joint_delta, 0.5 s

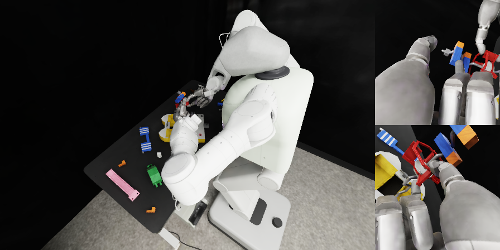R joints 136 -21 -67 121 93 -10 20, 416 -39 241, 52 83 -18, 10 15 98, 30, tips -46 -77 197, -45 -117 199, -24 -79 96, -4 -83 91, 16 -88 80. L joints 77 -71 -8 125 18 -12 7, 378 57 332, 21 -94 27, 42 -17 -89, 49, tips -49 66 199, -48 124 199, -25 76 100, -5 79 94, 14 83 85. Camera -22 656 935, 36 -57 -74, -84 -54 0

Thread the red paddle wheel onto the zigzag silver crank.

R504505497499506506495485t500500500i500500500r500500500l500500500 L476505505524622420526502t500500500i500499500
